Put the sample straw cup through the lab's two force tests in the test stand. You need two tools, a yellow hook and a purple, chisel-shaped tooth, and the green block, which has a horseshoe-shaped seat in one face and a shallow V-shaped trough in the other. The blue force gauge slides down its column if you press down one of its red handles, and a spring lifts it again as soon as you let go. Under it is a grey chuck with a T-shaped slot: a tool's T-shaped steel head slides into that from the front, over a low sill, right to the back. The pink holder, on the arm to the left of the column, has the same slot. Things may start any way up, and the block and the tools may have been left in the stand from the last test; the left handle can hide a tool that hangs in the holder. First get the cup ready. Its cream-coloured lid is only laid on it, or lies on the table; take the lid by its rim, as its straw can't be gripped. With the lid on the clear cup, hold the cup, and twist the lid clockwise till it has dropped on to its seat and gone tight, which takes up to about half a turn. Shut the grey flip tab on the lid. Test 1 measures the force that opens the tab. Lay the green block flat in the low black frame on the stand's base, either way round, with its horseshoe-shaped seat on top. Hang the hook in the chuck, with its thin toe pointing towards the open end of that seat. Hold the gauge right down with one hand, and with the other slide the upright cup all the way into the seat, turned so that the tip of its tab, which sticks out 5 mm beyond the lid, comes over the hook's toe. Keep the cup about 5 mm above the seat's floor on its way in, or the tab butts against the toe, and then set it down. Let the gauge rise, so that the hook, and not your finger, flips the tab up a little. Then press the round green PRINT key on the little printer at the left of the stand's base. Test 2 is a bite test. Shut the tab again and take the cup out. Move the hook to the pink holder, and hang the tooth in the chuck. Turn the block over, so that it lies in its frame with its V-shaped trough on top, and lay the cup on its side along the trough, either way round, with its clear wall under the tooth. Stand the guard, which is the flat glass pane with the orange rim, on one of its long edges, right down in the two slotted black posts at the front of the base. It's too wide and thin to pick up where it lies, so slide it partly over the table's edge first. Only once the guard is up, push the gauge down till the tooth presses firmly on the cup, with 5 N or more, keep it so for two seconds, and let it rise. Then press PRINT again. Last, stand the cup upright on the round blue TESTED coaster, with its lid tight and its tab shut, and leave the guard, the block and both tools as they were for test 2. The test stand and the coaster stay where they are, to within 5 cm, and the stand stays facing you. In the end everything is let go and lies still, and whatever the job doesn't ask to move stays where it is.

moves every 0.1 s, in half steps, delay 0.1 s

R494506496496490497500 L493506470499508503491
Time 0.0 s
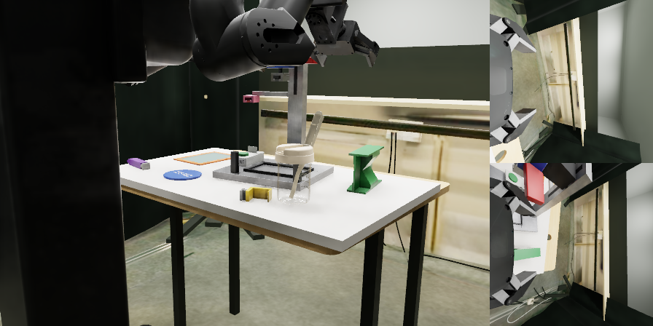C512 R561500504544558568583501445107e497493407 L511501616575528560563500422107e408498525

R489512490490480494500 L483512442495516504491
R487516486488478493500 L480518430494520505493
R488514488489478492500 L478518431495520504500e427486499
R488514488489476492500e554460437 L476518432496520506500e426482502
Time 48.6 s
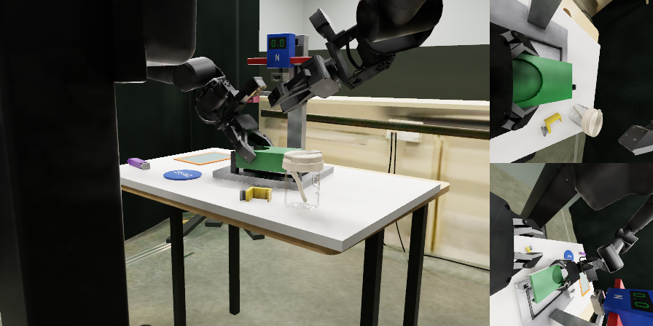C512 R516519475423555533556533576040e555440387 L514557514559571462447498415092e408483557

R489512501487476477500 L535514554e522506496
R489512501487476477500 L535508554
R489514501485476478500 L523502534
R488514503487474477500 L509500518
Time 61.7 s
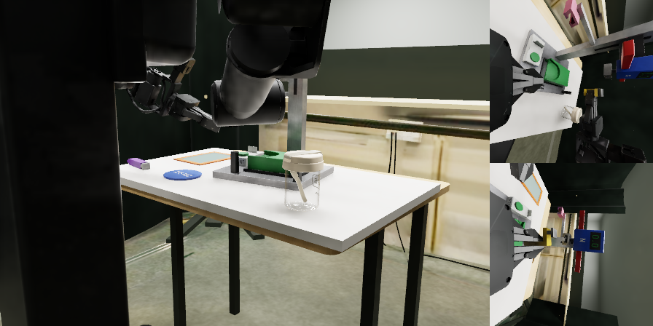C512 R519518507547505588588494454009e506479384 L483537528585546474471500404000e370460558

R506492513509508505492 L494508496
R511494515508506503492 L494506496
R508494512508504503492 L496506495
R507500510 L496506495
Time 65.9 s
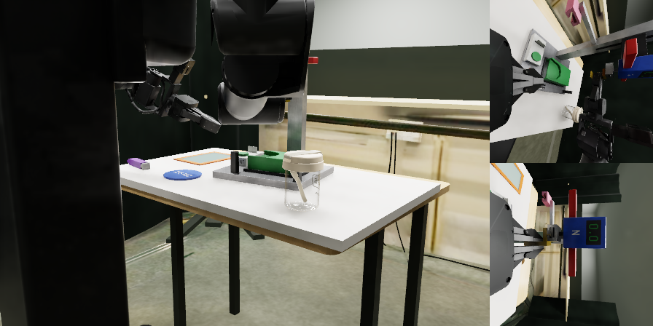C512 R527515520552501585585499448009e503487394 L482538528584547474471499404000e370460557

R505502506
R505502506
R505502506
R504500503
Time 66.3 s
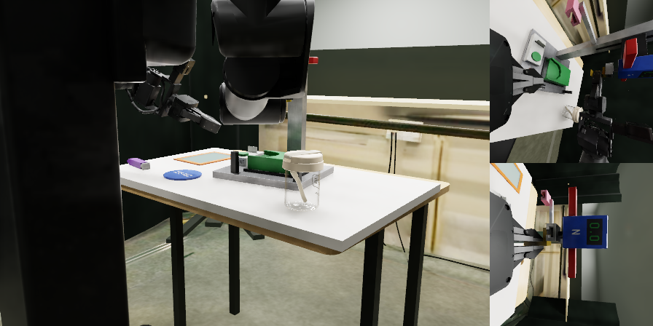C512 R528515522552501585585499448009e503487395 L482538528584547474471499404000e370460557

hold
hold
hold
R500500500500500500524
R499500498500500500524
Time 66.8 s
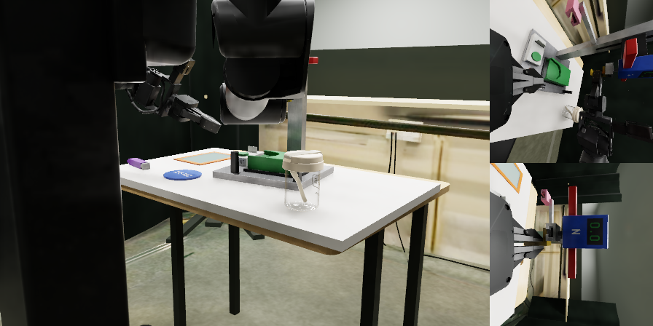C512 R528515522552501585585499448011e503487395 L482538528584547474471499404000e370460557

R499500498500500500519
R500500500500500500505
R488500479
R474500459
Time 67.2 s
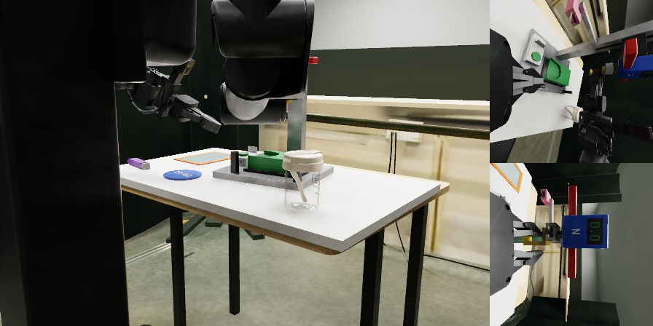C512 R527515520553501585585499447031e503486394 L482538528584547474471499404000e370460557

R466502443
R464500438501496502500
R476502432496484502500
R493504428494476501500
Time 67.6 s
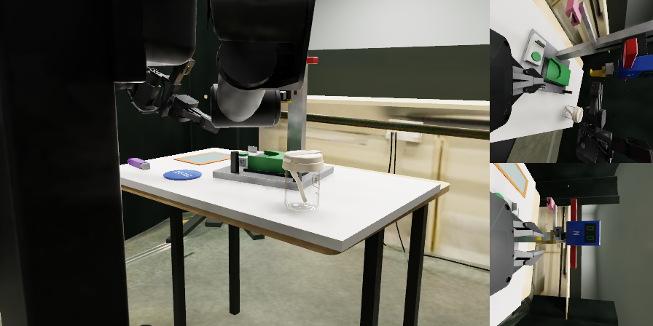C512 R522515510550501586586499450031e503481387 L482538528584547474471499404000e370460557

R504502447496482500500
R505502449496480500500
R506500437496472500500
R509504445495478498500
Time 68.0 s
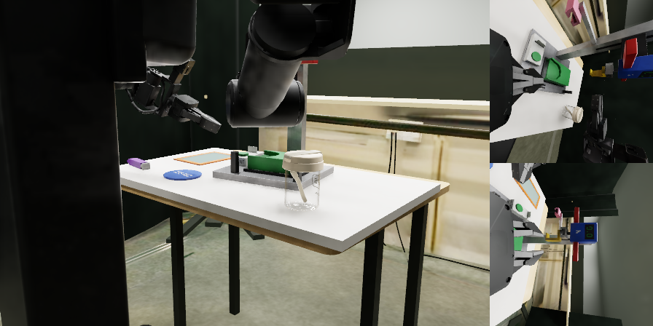C512 R523516497533504594594498467031e516470378 L482538528584547474471499404000e370460557

R509508445496478500500
R507508435494472501500
R510510447493478499500
R508512447493476499500
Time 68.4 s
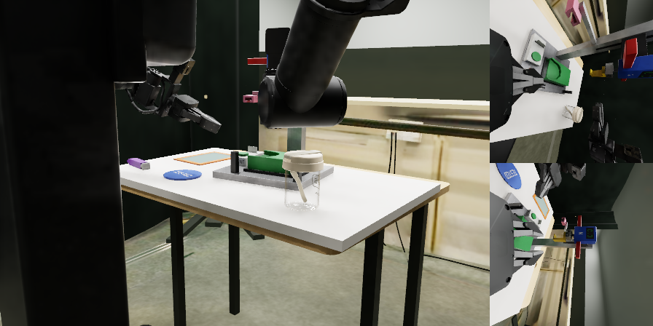C512 R525517486517508598598496483031e528459375 L482538528584547474471499404000e370460557

R508516437493470499500
R509514454493480499500
R510518455493480499500
R508522443494470501500
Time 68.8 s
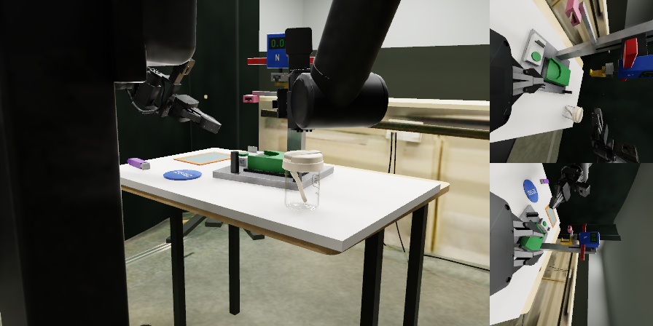C512 R526519477502512599600496498031e536453376 L482538528584547474471499404000e370460557

R516538437488466499500
R515540442488466497500
R516546450489466496500
R517552457489466496500
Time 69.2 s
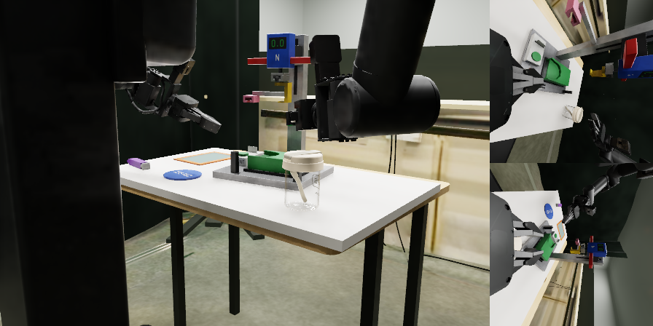C512 R529528464474520594596497527031e541452379 L482538528584547474471499404000e370460557

R518558467489468496540
R518562474489468496540
R514538487494482496540
R514538496494486496540
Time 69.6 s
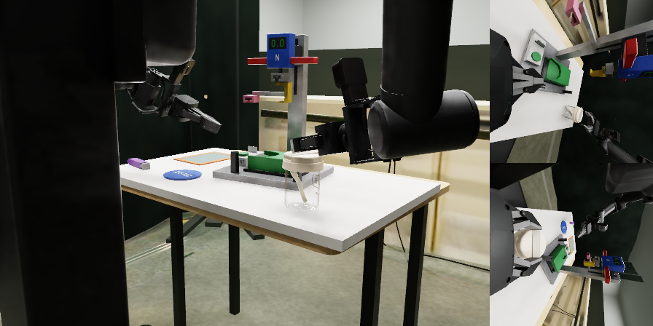C512 R532539459456528586589497546073e541458382 L482538528584547474471499404000e370460557

R506550493492480497534
R512554497492482497521e485548525
R509530500496492497507
R511522504496494497500
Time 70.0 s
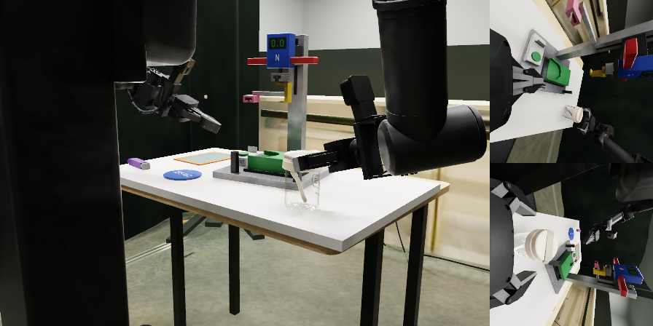C512 R533547458447532578583498556107e539465386 L482538528584547474471499404000e370460557

R505528497495490498500
R506528499496490497500
R504524498496492497500
R503516501497494499500
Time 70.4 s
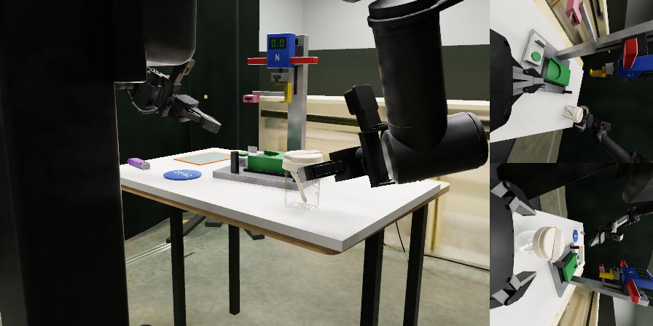C512 R534552458443535574579499561107e538469389 L482538528584547474471499404000e370460557

R499514498497494499500
R501514497
R501514497497496499500
R499514498498494501500
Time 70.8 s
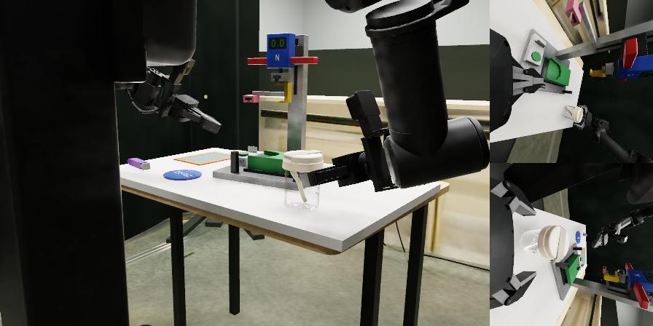C512 R534555458441537571577500564107e538471392 L482538528584547474471499404000e370460557

R499512498
R498506501
hold
hold
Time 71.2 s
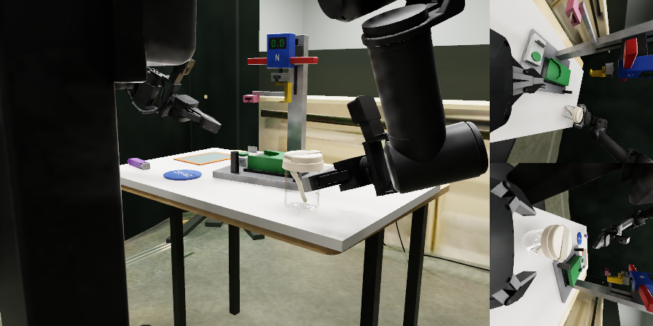C512 R535556458439537570576500566107e538474394 L482538528584547474471499404000e370460557

hold
hold
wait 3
R490506511
R481512520
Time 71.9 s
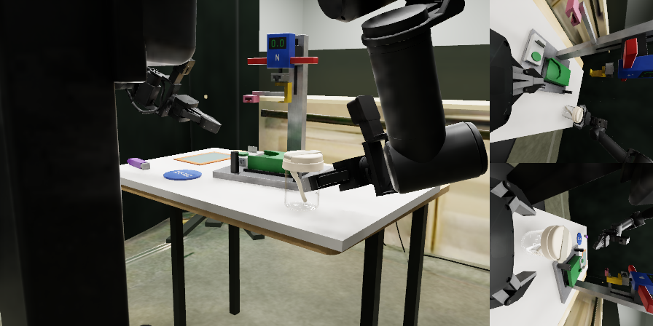C512 R534557458439537570575500566107e538474394 L482538528584547474471499404000e370460557

R478514524
R483512519500502500500
R487510515
R487508510
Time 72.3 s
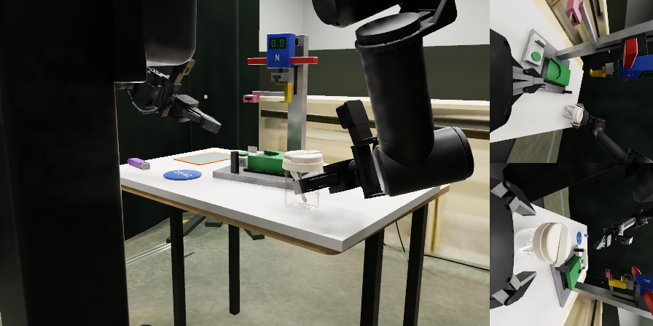C512 R530559462440537570576499565107e536475395 L482538528584547474471499404000e370460557

R489508510
R491506509
R492506511
R494506510
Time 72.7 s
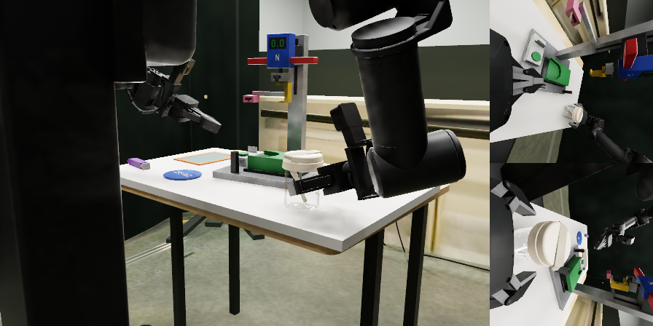C512 R528560464440537571576500565107e536476395 L482538528584547474471499404000e370460557

R494506507500500500460
R495504504500502500460
R498502501500502500460
R497502499500500500477
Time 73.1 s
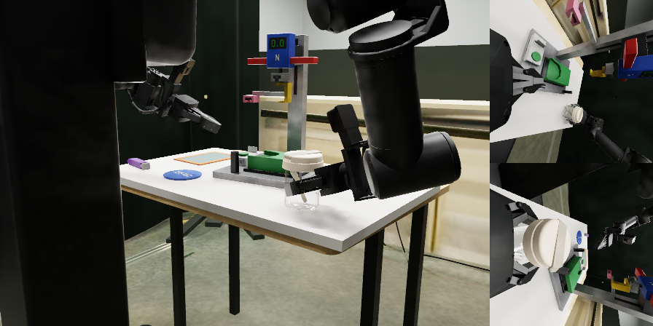C512 R528561465440537571576499565075e535477396 L482538528584547474471499404000e370460557

R499502498500500500486
R499502498498500501486
R500502500498500501486
hold
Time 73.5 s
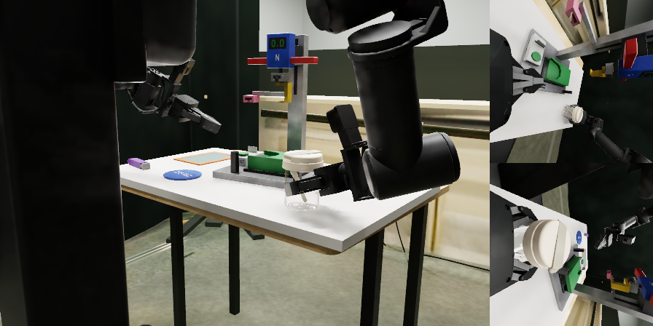C512 R527561465440537571576499565071e535477396 L482538528584547474471499404000e370460557

hold
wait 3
R496472500
R492442502
R493444499
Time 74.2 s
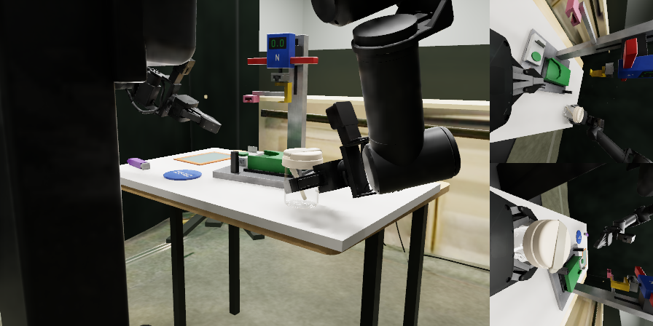C512 R527556465441538571577500564071e537473392 L482538528584547474471499404000e369459558

R484460503 L498472510
R476466509 L496444520500502500500
R474464510 L499430525
R473468528502508499490 L501430526502504499500
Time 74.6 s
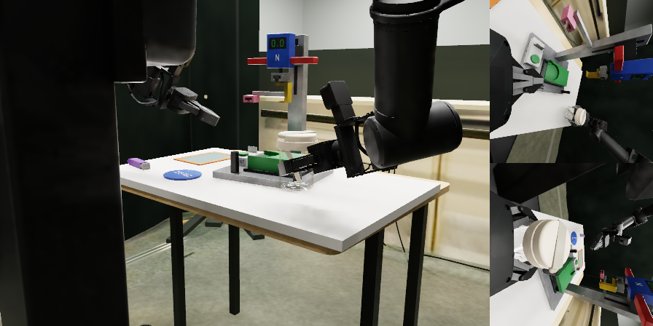C512 R524550466440537571577500564071e541465387 L481532530584547473470499405000e368455560

R473470546502516499490 L500430524
R469468550503514501490 L501428526502504499500
R471472556503516501490 L499430525
R474476566503522501490 L499432527502504499500
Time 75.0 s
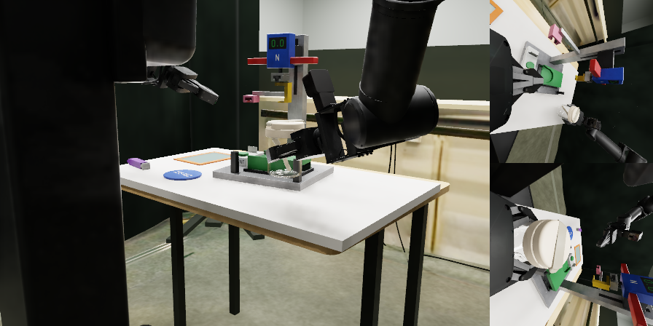C512 R519545475449538577583500555071e542461385 L480518535583548471468498405000e365443563

R473476568503524501490 L499432525
R481480544503514501490 L501456517
R482482546503512501490 L504454514502504499500
R484484561503520501490e472524498 L507442514
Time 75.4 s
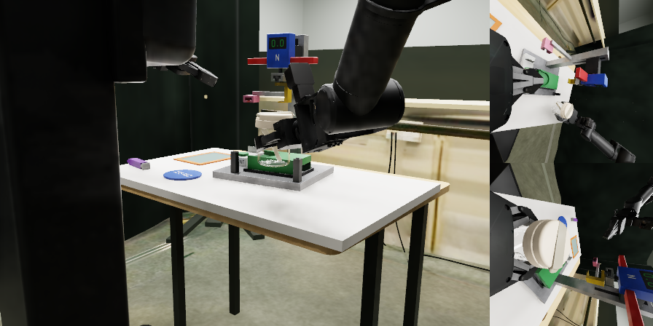C512 R515543486460538583590500543071e540461384 L479507539582548470466498406000e364433564

R475476574505524502490e463532497 L508430523502504499500
R485482547504516500490 L506454513
R485482547504514500490 L517460507504504500500
R484484561502522499490 L527454501
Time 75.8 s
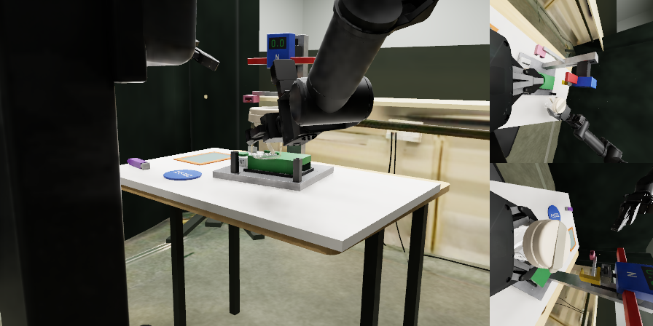C512 R512541498474538589596499529071e534467384 L481497542581549467464498407000e363426564

R475474574504524503490 L537440503501506497500
R481480549504514503490 L523462502
R486482549504516500490 L537474494504504498500
R485486562502522499490 L551478482
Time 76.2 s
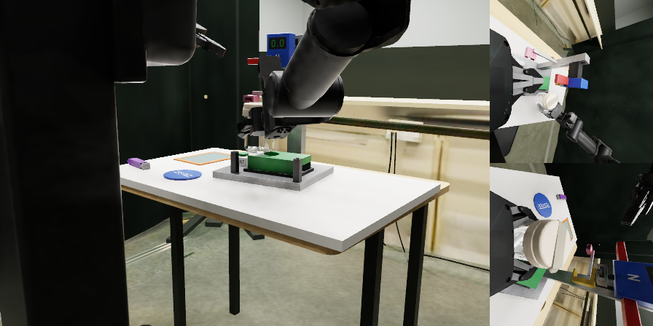C512 R508539508485538591599499516071e528473386 L486490543580550466462498408000e364427565

R475478574505524502490 L565466478501506497500
R483482572505526502490 L567472477501508497500
R486488569503526501490 L571476473501506497500
R487490566503524501490 L570480475501504497500
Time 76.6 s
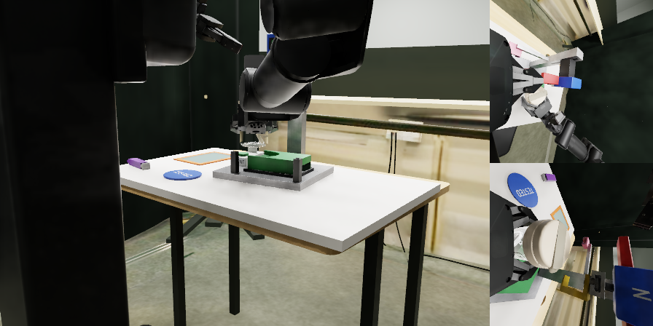C512 R505537522504538592600499496071e516483394 L499486537577551463458498409000e373443569

R495500569504528500490 L558486481501504497500
R505512571503534501490e420546565 L547492487501504497500e553558504
R501508544503522501490e446528541 L527496492e530536499
R505510529503514501490 L514500496
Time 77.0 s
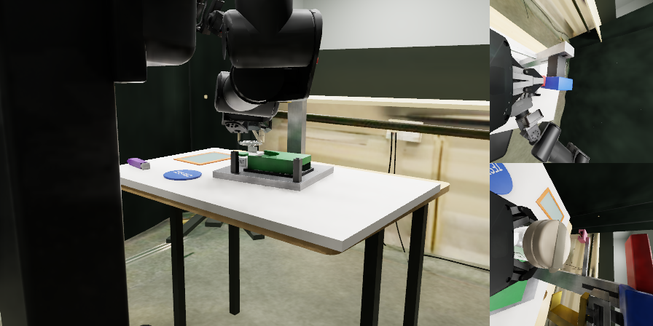C512 R505539533520537591598499478071e506491402 L508485534577550461456498410000e383454571

R510520526502514499490 L506508499
R504520522503510501490 L504522498
R502524513 L502532499
R503514505 L501538497
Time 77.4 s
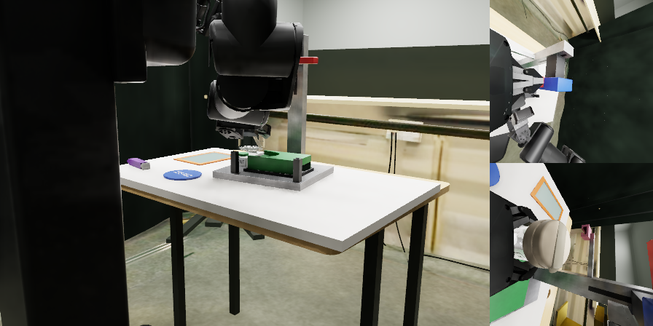C512 R506544537527537589596500471071e501494408 L509487534577550461456499410000e384457570

R502500504 L501540497
R500492504 L498544496
R500492504 L495552498
R500490504e515502504 L493542499499500507500
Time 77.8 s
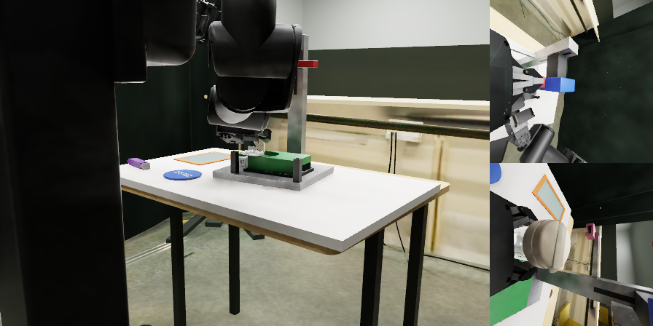C512 R506546537527538588596500471071e501494409 L510493534578548461455500411000e384459568

R500490504e518502505 L493540499499500507500
R502490504 L493540499
R502492504 L493540499
R502492504 L493536499
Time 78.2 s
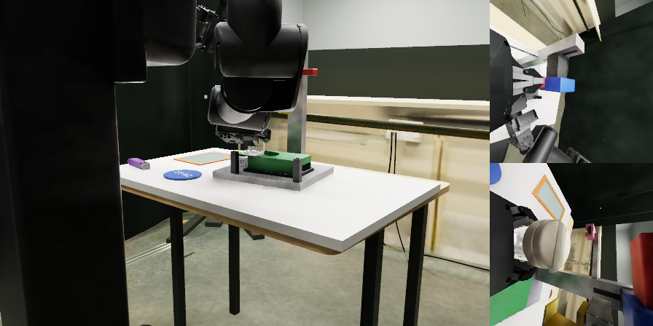C512 R506546537527538589596500471071e503494409 L510497534578549461455500411000e384461568

R502492504 L493528499
R502492504 L493526499
R502492504 L493528499
R502492504 L493526499
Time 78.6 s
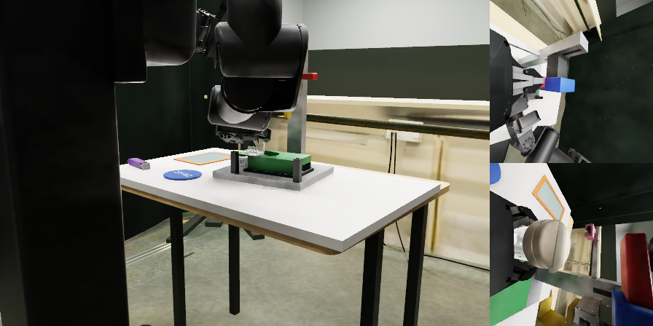C512 R506546537527537589596500471071e503494409 L510499534578549461455500411000e384461567

R501494502e512500503 L493528499
Re515500504 L493530499
L493526499
L491524500
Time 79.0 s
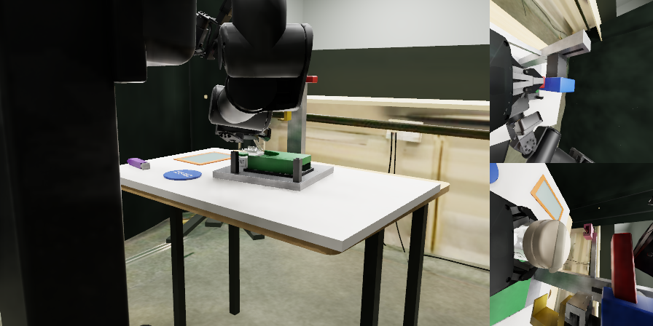C512 R506545538527536589596500471071e505494409 L511501534578548461455500411000e384462567

L491524500
L491524500
L491522500
L491522500
L491524500
L491524500
L491522500
L491522500
L491524500
L491524500
L491522500
L491522500
R509506496 L491524500
R520512491 L491524500
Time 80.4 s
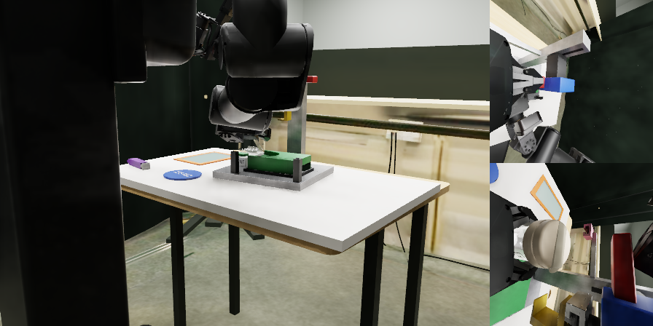C512 R506545538527536589596500471071e505494409 L511501534578548461455500411000e384462567

R527512487499502498490 L491522500
R529508486 L491522500
R526506485 L491524500
R525506484 L491524500
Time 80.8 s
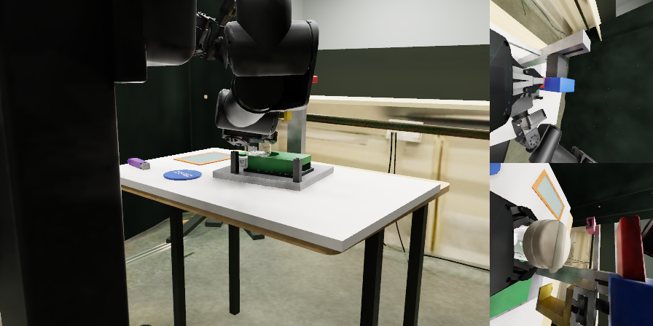C512 R510547535528536589595500470071e507493408 L511501534578548461455500411000e384462567

R519502489 L491522500
R512500492 L491522500
R509496496 L491524500
R510498493 L491524500
